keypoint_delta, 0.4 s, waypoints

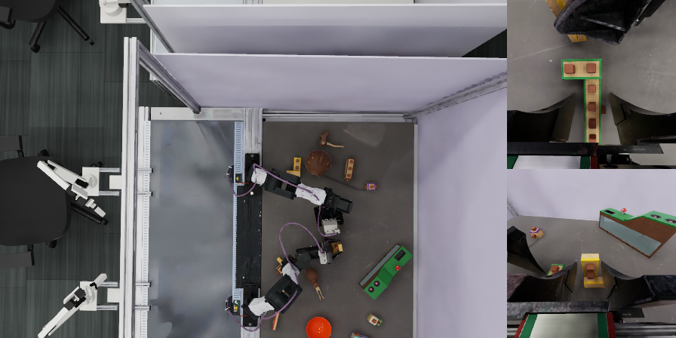R 335 1934 -310, 98 -1 18, 18 1 -98, 50. L 291 1981 -188, 8 71 -70, -99 2 -10, 67. Camera 2009, -3 100 2, 100 3 0

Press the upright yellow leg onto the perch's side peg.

R504512500501501496500500505 L500500500496500499505500500
